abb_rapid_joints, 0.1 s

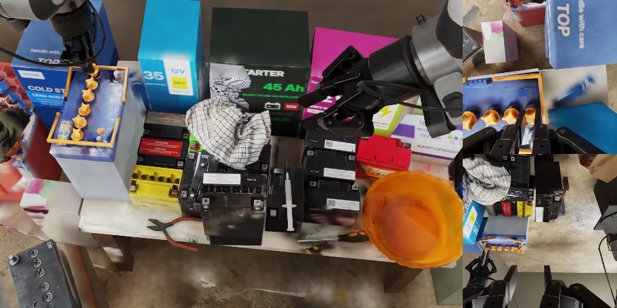R joints -4 -23 12 -131 56 106 78, 431 -99 433, 1 74 -67, -100 1 0, 36. L joints 11 28 -18 -87 8 113 -88, 684 301 239, -1 -1 -100, 98 -20 -1, 15. Camera 11 10 1049, 49 1 -87, 0 -100 -1
T_ROB_R: MoveAbsJ [-4.4,-23.0,11.7,-131.2,55.5,106.2,78.2], vmax, fine, tool0;
T_ROB_R: g_MoveTo 35.7;
T_ROB_L: MoveAbsJ [10.7,28.1,-18.0,-86.8,8.1,112.7,-88.2], vmax, fine, tool0;
T_ROB_L: g_MoveTo 14.8;

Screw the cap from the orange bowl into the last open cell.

T_ROB_R: g_MoveTo 36.0;
T_ROB_L: MoveAbsJ [9.9,27.0,-17.5,-88.2,8.4,114.0,-89.6], vmax, fine, tool0;
T_ROB_L: g_MoveTo 0.5;
